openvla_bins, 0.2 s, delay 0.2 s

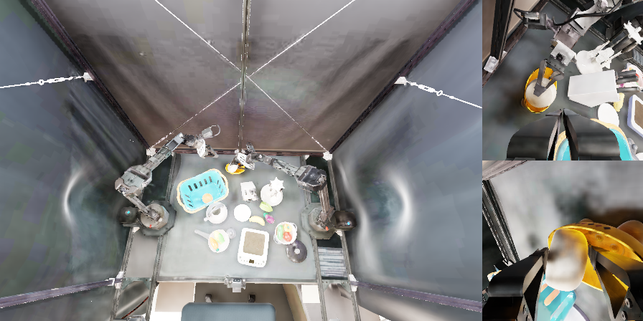R -44 32 1287, -74 20 64, 65 46 61, 44. L -138 -27 1147, 78 37 51, 26 54 -80, 0. Camera 1243, 3 -43 -90

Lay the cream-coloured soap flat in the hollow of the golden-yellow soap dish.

133 127 123 128 128 128 218 128 128 128 128 128 128 0
